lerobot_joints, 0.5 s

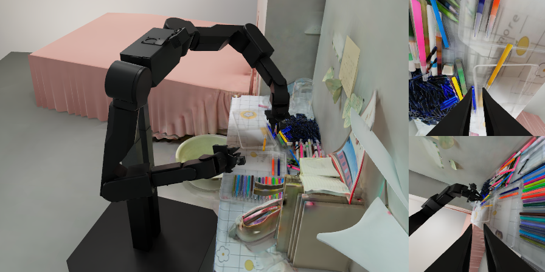R joints 6 15 20 -110 -80 1 46, 431 -12 166, 40 91 -13, 31 -27 -91, 19. L joints 69 -52 -102 83 63 -27 -56, 520 309 72, -2 -2 -100, -92 -40 2, 17. Torso joints 60. Base. Camera 717 -1202 1067, -27 78 -56, 94 33 0
{"right_j1.pos": 5.9, "right_j2.pos": 14.7, "right_j3.pos": 19.7, "right_j4.pos": -110.1, "right_j5.pos": -80.4, "right_j6.pos": 1.5, "right_j7.pos": 45.7, "right_grip.pos": 19, "left_j1.pos": 68.7, "left_j2.pos": -51.9, "left_j3.pos": -102.4, "left_j4.pos": 82.7, "left_j5.pos": 63.4, "left_j6.pos": -27.4, "left_j7.pos": -55.6, "left_grip.pos": 17, "t1.pos": 60.0, "forward.pos": 0.0, "left.pos": 0.0, "turn_left.pos": 0.0}

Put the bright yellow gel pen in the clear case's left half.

{"right_j1.pos": 5.9, "right_j2.pos": 14.7, "right_j3.pos": 19.7, "right_j4.pos": -110.1, "right_j5.pos": -80.4, "right_j6.pos": 1.5, "right_j7.pos": 45.7, "right_grip.pos": 19, "left_j1.pos": 69.0, "left_j2.pos": -57.3, "left_j3.pos": -102.4, "left_j4.pos": 79.7, "left_j5.pos": 62.9, "left_j6.pos": -31.5, "left_j7.pos": -52.2, "left_grip.pos": 17, "t1.pos": 60.0, "forward.pos": 0.0, "left.pos": 0.0, "turn_left.pos": 0.0}
